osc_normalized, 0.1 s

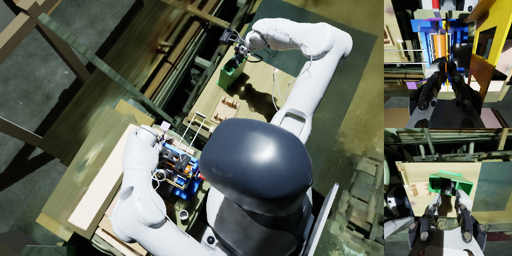R 322 -610 244, 36 -5 -93, 0 -100 6, 33. L 325 6 229, -37 -1 -93, -3 100 1, 3. Camera 150 125 1337, 15 -27 -95, -87 -50 0

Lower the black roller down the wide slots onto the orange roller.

[0.002, -0.001, -0.031, 0.000, 0.000, 0.000, 0.44, 0.001, -0.006, -0.023, 0.015, 0.008, -0.001, 1.00]
